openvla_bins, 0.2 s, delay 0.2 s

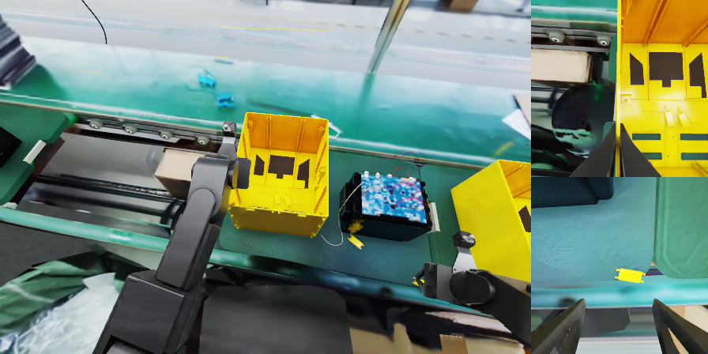R 383 238 534, 3 31 95, 97 21 -10, 64. L -77 -17 597, 8 -7 99, 99 11 -8, 3. Base. Camera 667, -1 -48 -88

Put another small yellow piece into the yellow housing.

129 129 133 128 129 130 169 128 128 128 128 128 128 0 128 128 128
